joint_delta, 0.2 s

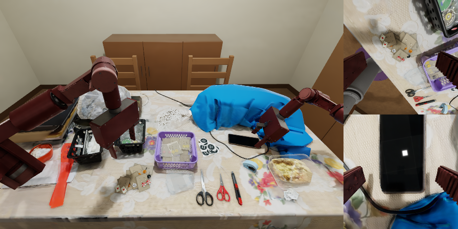R joints -8 51 12 -42 102 79 -77, 694 -440 43, 8 36 -93, 97 -23 -1, 92. L joints 3 79 -27 -87 -80 115 -133, 509 175 196, -1 1 -100, 87 -48 -1, 92. Base. Camera 96 0 650, 80 0 -60, -1 -100 0

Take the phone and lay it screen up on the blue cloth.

R523462498449507520523500 B500500500
